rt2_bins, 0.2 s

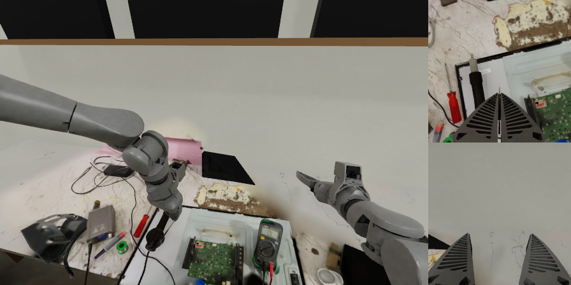R 529 -356 204, 91 -19 -38, -21 -98 0, 119. L 448 161 87, 21 -4 -98, -39 -92 -5, 1. Base. Camera 44 23 627, 87 -1 -50, -1 -100 0

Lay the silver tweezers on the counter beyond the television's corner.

0 128 128 128 128 128 128 2 155 126 149 140 122 120 255 128 128 128
